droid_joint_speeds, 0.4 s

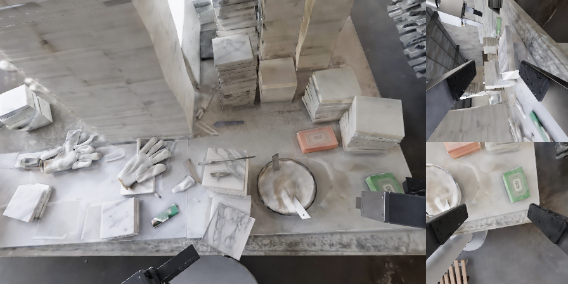R joints 120 -71 -82 -115 22 131 2, 392 -428 142, 26 1 -97, -2 -100 -1, 94. L joints -39 -107 128 -103 87 -16 48, 240 -34 100, 70 -70 -16, -11 11 -99, 66. Camera 248 -172 696, 41 20 -89, 16 -98 -15

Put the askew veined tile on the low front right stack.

[0.00, 0.00, 0.00, 0.00, 0.00, 0.00, 0.00, 0.00, -0.10, -0.09, -0.01, 0.19, -0.19, 0.02, 0.21, 0.29]
